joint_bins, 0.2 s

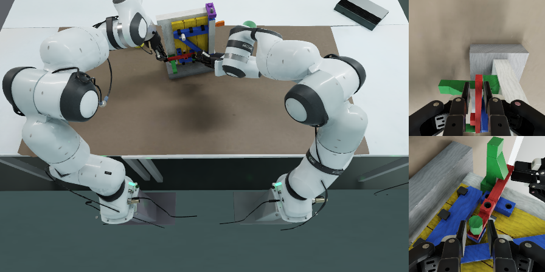R joints 40 14 -6 -119 133 151 105, 569 37 143, 50 78 -38, -11 49 86, 28. L joints -16 4 -5 -117 -19 130 -109, 566 186 149, 8 -28 -96, 97 23 1, 22. Camera -226 3 1034, 40 0 -92, -1 -100 0

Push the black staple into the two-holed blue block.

127 113 128 111 127 127 127 82 128 121 131 133 129 116 127 64
